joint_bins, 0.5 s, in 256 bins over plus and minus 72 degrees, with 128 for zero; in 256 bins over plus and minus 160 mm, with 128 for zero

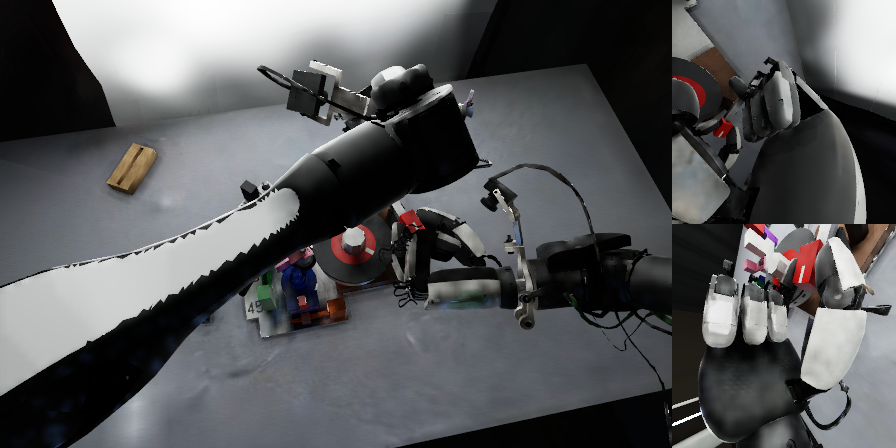R joints -58 -62 73 124 -59 58, 453 -121 116, 74 25 -63, 33 -94 2, 18, tips 43 95 67, 45 51 72, 27 74 4, 40 74 -9, 51 73 -27. L joints 2 -113 94 -139 -60 -127, 505 -41 182, -29 17 -94, 81 -47 -34, 35, tips 35 -103 71, 35 -43 72, 12 -75 5, 24 -77 -10, 38 -77 -26. Camera 224 18 640, 42 -7 -90, -16 -99 0

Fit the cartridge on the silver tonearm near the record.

127 126 130 129 127 127 0 128 128 128 128 128 128 128 128 128 128 128 128 128 128 128 128 128 128 128 128 128 107 128 128 128 128 128 128 128 128 128 128 128 128 128 128 128
